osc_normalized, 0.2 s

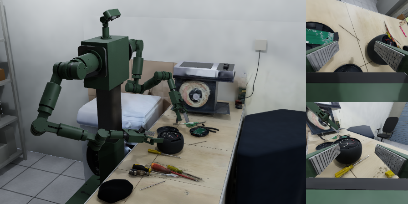R 437 -246 134, 62 73 -29, 76 -65 -2, 85. L 505 60 112, 48 -51 -71, -30 -86 42, 85. Camera 951 -1736 920, -32 88 -34, 94 35 0

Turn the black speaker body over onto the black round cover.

[-0.026, 0.036, -0.091, -0.023, -0.021, 0.171, -1.00, 0.000, 0.000, 0.000, 0.000, 0.000, 0.000, -1.00]
